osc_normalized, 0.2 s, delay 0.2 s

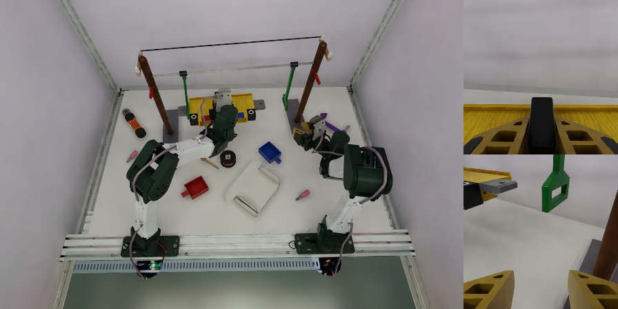R 417 -256 120, 82 57 -12, 57 -82 -1, 37. L 491 48 201, 98 10 -17, 9 -100 -2, 16. Camera -172 10 950, 50 0 -87, -1 -100 -1

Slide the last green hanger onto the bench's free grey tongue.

[0.000, 0.000, 0.000, 0.000, 0.000, 0.000, 0.21, -0.004, 0.001, 0.002, 0.000, 0.000, 0.000, 1.00]
